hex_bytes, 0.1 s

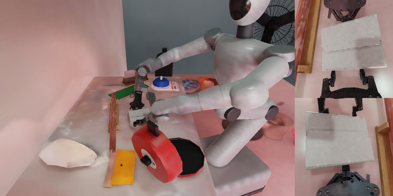R -75 624 882, -9 74 -66, -93 -31 -21, 0. L -42 619 756, -40 74 54, 92 31 24, 56. Camera 646, 0 51 86, 100 1 0

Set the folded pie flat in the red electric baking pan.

80B8078128078007F2FFF80D7FB810800800800330
